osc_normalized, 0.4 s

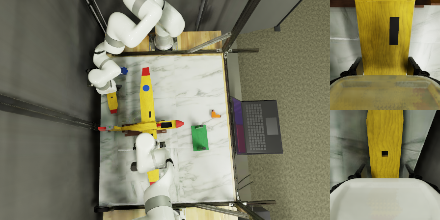R 334 -214 15, 0 0 -100, 99 16 0, 75. L 90 137 130, -1 9 -100, -100 -6 1, 76. Camera 16 134 1284, -1 -17 -98, -100 3 0

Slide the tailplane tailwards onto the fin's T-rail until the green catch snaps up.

[0.000, 0.001, 0.003, -0.003, 0.004, -0.002, 0.45, 0.000, 0.000, 0.000, 0.000, 0.000, 0.000, 0.22]
